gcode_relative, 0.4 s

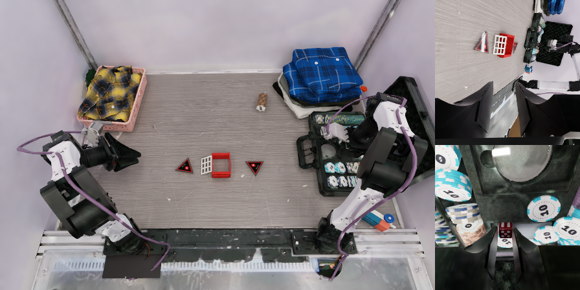R 298 -454 71, -1 15 -99, 99 -10 -2, 18. L 244 304 159, 53 -71 -46, 18 -44 88, 33. Camera -179 21 955, 50 2 -87, 0 -100 -2

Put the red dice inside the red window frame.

T1 G91 G1 X0.6 Y2.9 Z36.7 A0.1 B-0.1 C0.0 S9.7
T2 G91 G1 X0.0 Y0.0 Z0.0 A-0.1 B0.1 C0.1 S33.6
